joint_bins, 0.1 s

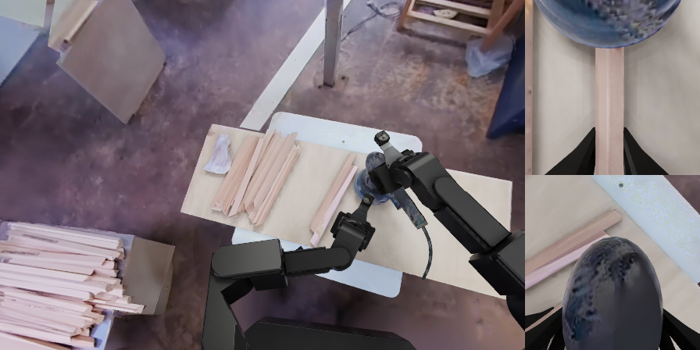R joints -87 25 87 -67 -88 -6 69, 733 -114 140, 30 23 -93, 57 -82 -1, 71. L joints 68 -9 -86 87 68 53 -65, 615 -54 14, 37 -17 -91, -41 -91 0, 21. Torso joints 300. Base. Camera 425 56 952, 33 18 -93, 10 -98 -15

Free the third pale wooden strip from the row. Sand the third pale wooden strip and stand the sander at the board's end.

128 129 128 124 128 125 128 77 128 128 128 128 128 128 128 12 128 128 128 128
